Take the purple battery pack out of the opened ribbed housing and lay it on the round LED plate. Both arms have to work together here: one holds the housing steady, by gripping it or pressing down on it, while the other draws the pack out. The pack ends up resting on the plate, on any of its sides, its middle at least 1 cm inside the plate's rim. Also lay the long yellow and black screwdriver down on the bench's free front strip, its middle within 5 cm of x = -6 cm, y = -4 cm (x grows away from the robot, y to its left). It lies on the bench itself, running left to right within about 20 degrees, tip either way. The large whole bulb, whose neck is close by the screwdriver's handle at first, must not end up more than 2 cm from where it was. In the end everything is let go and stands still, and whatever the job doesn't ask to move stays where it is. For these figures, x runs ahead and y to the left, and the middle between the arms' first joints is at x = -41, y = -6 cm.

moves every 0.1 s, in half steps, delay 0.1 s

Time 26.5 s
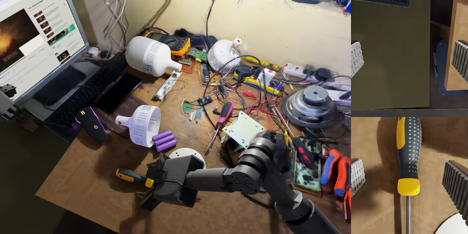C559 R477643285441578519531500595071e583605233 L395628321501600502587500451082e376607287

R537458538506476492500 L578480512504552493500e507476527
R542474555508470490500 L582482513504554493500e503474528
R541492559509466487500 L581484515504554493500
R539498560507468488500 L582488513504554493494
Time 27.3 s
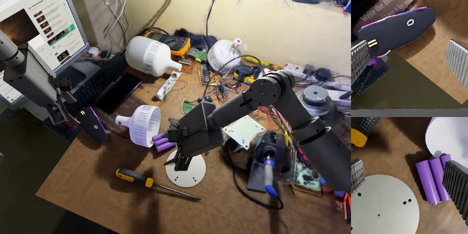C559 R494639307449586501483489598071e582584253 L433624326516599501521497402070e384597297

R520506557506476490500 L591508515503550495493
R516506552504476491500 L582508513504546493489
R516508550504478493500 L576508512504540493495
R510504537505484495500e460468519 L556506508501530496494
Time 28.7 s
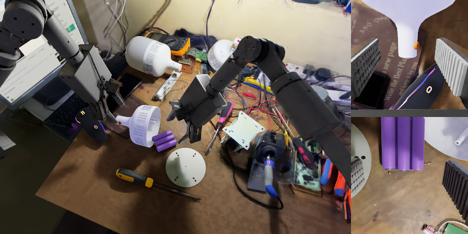C559 R497645322457590492456487589071e566569263 L457632330521598495475501403054e392592299

R488524495 L503540497
R490522494 L503532497
R490522494 L501518498500502500471
R492522494 L499506498500502500471
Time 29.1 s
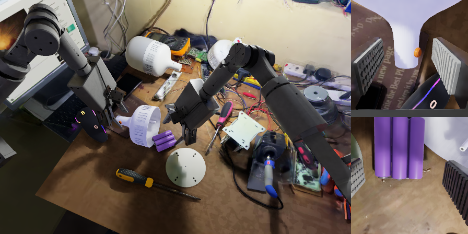C559 R495649321457590492455486588071e562570263 L457639329520598495474500403040e391595297

R495514497500500500471 L500502500500500500481
R500504500500500500471 Le491496506
R500500500500498500478 Le491496506
hold
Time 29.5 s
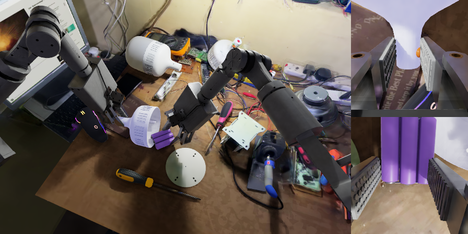C559 R494650321457590492454486588041e561570262 L458639329520598495474501404024e390595297

L500500500500500500506
hold
hold
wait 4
R502502499500500500533
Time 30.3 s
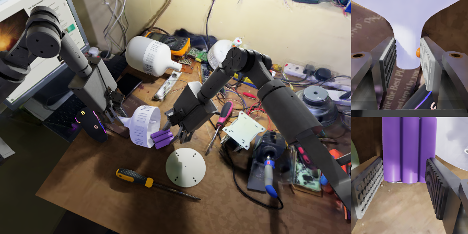C559 R494650321457590492454486588041e561570262 L458639329520598495474501404024e390594297

R502502499500500500533
R499502498500500500524
R498498501500500500507
hold
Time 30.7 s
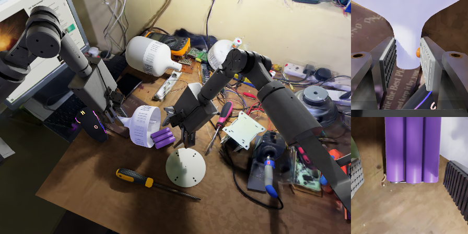C559 R494651321458590492454486588073e561570262 L458639329520598495474501404024e390594297

hold
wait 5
R498504501499504496500
R496506501498508494500
R496504501500508492500
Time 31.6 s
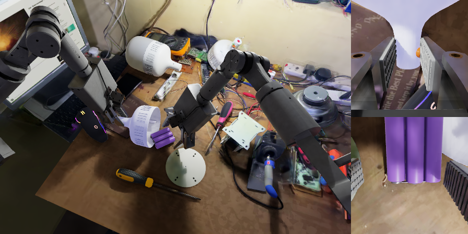C559 R494653321460591492457489590073e560570262 L458639329520598495474501404024e390594297

R497506503500508492500
R495506504498508492500
R494506502498508492500
R496502501501504496469
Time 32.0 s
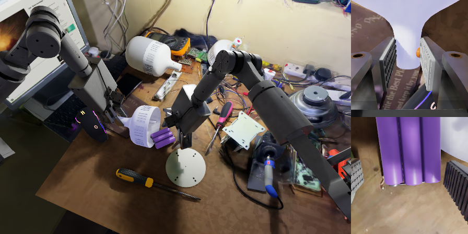C559 R493654321465593494462492592073e558569263 L458639329520598495474501404024e390594297

R500500500500500500469
R500500500500500500477
R500498500500500500488
R500498500500500500488
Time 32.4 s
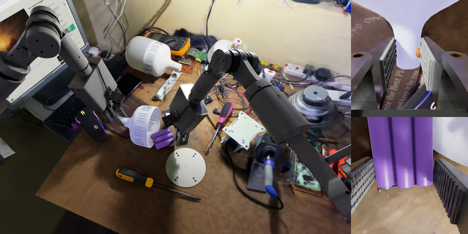C559 R493653322465594495462491592055e558569263 L458639329520598495474501404024e390594297

R500500500500500500488
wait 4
R515496496
R531490492
R541480491
R547472491
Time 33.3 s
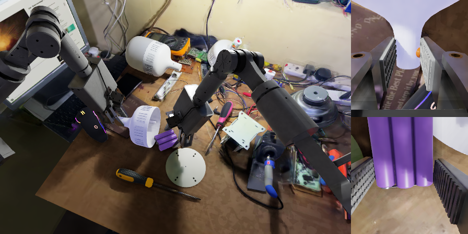C559 R499651319465594494461492592055e565571262 L458639329520598495474501404024e390594297

R544474492
R533476493
R518488497
R506498500
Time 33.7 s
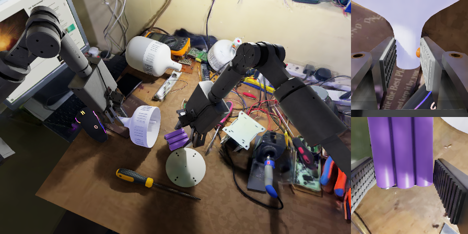C559 R505646318466594494461492592055e571572261 L458639329520598495474501404024e390594297

hold
hold
hold
R505500480 L498504501498500492500
R511500458 L496510501496500485500
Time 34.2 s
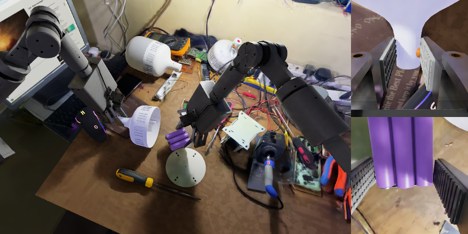C559 R505646317465594494462491592055e575573260 L458639329523597494473500404024e388596297

R519504435 L492514500495498483500
R524506419 L492516500495498481500
R521516438 L492516500494500479500
R516528458 L490516503493500481500
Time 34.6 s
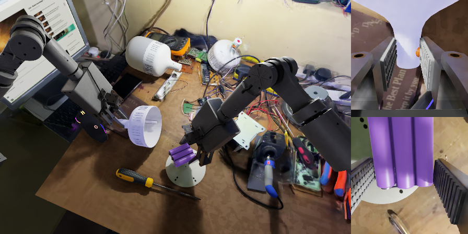C559 R509649301466594494461492592055e585581254 L457643329539592490474501404023e380601293

R507530479 L492516502493498481500
R503530495 L492514500495498481500
R499516498 L492514500495500483500
R499504498 L494512502496500485500
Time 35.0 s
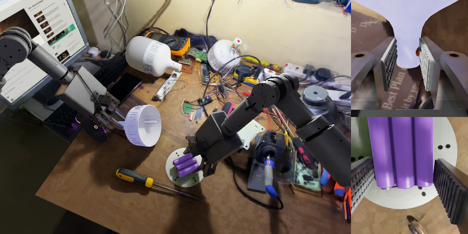C559 R511653300466594494462492592055e588583251 L456645329552585487474501404022e374605289

R500500500499500498520 L496508501498498492524
R500500500499500498520 L496504499500498500526
R500502500500500500517e496508495 L500500500500500500519
R500500500500500500506e498510494
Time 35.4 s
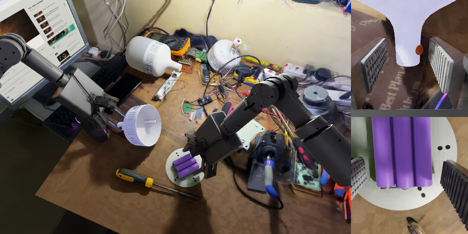C559 R510653300466594494462492592073e587584251 L455646329553584487475501403046e372607288

hold
hold
hold
R500486500 L492484502
R500470500 L486466504
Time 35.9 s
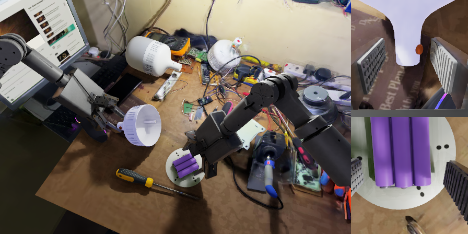C559 R510651299466594493461493592073e587583252 L455644330553583486474501403046e371606289

R504452501 L483452507
R509438502 L481442507
R516438506 L477436508
R522442506 L475434509
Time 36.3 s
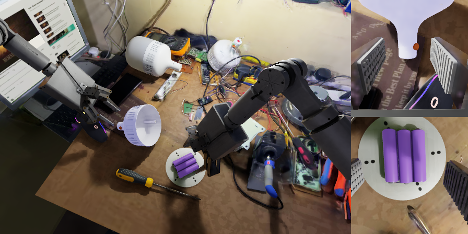C559 R511640299466594493461493592073e589579253 L451633330553583486474500403046e370602292

R520456505 L484446509
R514470505 L488462508
R507486502 L495482504
R502496501 L501496502
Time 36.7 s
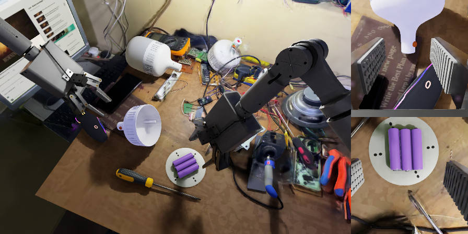C559 R514633300466594494461492592073e591576255 L448625332554583487475501403046e369599296

hold
hold
hold
hold
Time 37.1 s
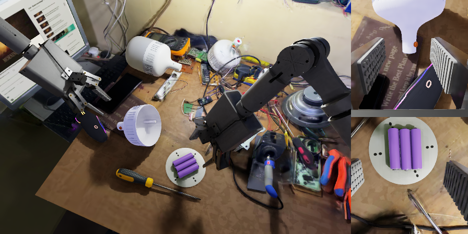C559 R514633300466594494461492592073e591575255 L448625332554583487475501403046e369599296

hold
hold
hold
hold
